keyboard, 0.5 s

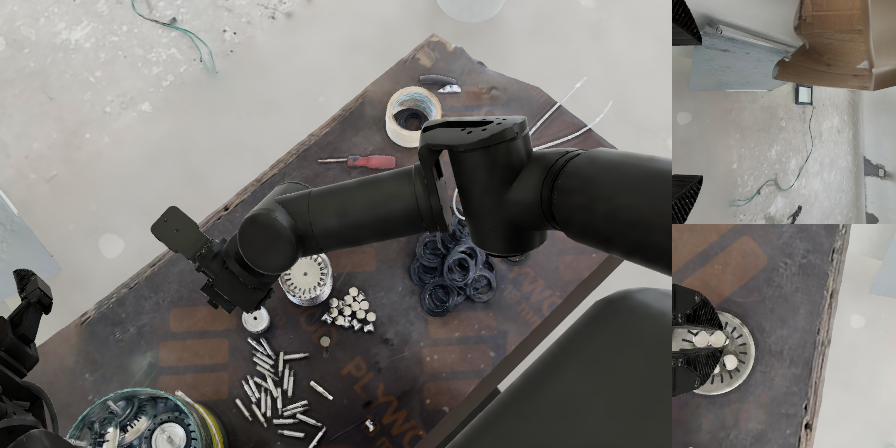R -175 953 209, -21 96 17, 61 0 79, 15. L -450 746 145, -51 57 64, 78 0 62, 105. Camera 995, 0 95 31, 100 0 0

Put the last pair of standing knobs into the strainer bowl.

R> r2 z13
